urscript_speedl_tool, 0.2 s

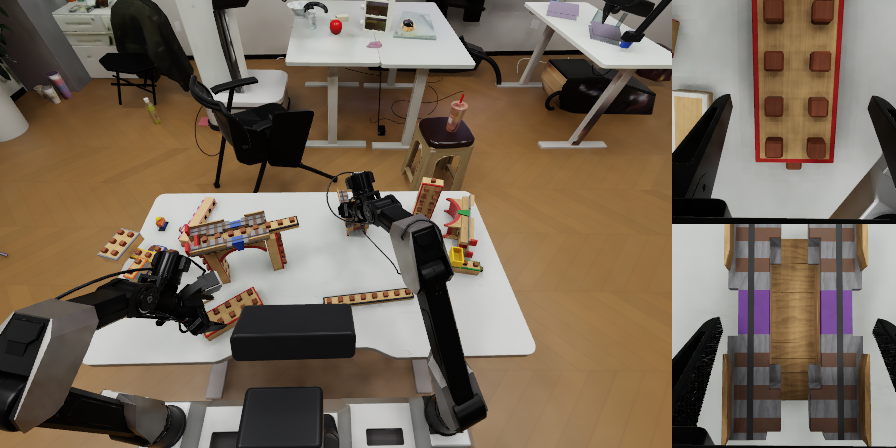R 71 714 641, -11 71 70, 99 0 16, 92. L -295 734 304, 40 87 28, 57 0 -82, 84. Camera 804, 1 78 63, 100 -1 0

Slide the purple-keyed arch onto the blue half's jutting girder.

speedl(in_tool([-0.001, 0.002, 0.040, 0.00, 0.00, 0.00]), a=5) # right
rq_move(4) # right
speedl(in_tool([0.000, 0.000, 0.000, 0.00, 0.00, 0.00]), a=5) # left
rq_move(27) # left
